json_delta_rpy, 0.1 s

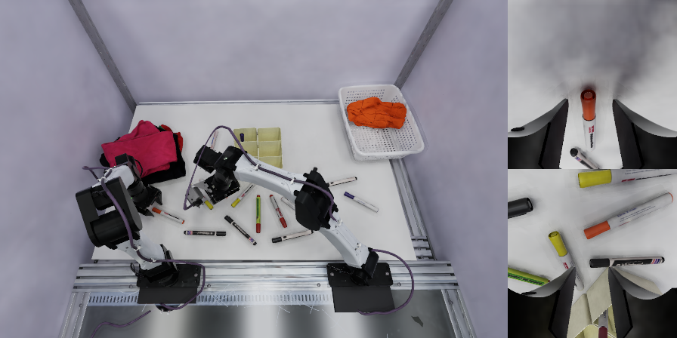R 276 130 92, 6 28 -96, 78 58 22, 34. L 235 396 19, 3 9 -100, 92 -40 -1, 47. Camera -160 16 970, 51 1 -86, 0 -100 -2

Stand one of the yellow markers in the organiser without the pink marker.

{"right": {"position": {"x": -4.9, "y": 0.6, "z": -6.9}, "rotation": {"roll": -2.1, "pitch": 0.2, "yaw": 2.1}, "grip": 0.41}, "left": {"grip": 0.57}}
